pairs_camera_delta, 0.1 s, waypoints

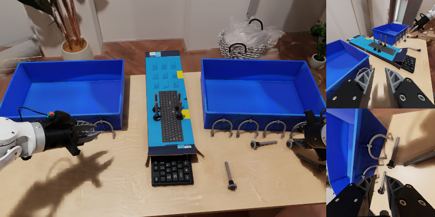R 418 89 844, -16 10 98, 27 96 -5, 23. L -199 62 760, 69 -7 72, 59 63 -50, 22. Camera 796, 0 -62 -78

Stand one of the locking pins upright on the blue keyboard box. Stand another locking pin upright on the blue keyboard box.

R: position x=+19 y=+0 z=-2 rotation rx=-1.9 ry=+0.5 rz=+3.8 | L: position x=-5 y=+4 z=-2 rotation rx=+0.4 ry=-0.2 rz=+0.6 grip=+1
